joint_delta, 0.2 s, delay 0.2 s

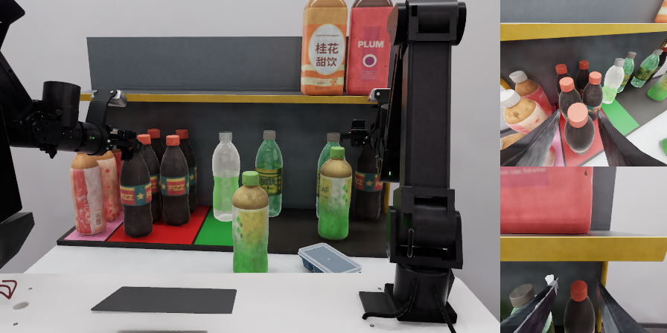R joints -7 112 36 85 -6 1, 474 -350 242, 99 -3 12, -3 -100 0, 54. L joints -13 81 23 43 11 4, 371 177 214, 86 -42 -29, -44 -90 0, 55. Camera -465 -119 404, 96 5 -27, 5 -100 0

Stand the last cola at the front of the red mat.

R504599562530508496457 L490387558358423479501
